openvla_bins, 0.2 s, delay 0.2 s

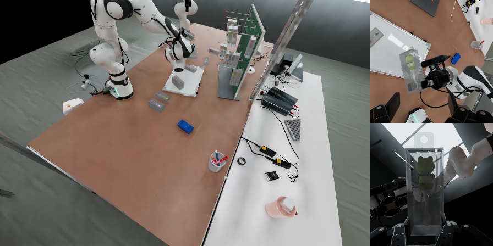R -25 -710 1139, 6 -96 28, -52 21 83, 46. L 24 -842 1081, -3 97 24, 20 24 -95, 76. Camera 876, 6 -60 -80

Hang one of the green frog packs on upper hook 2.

121 120 122 147 139 127 16 128 128 128 128 128 128 218
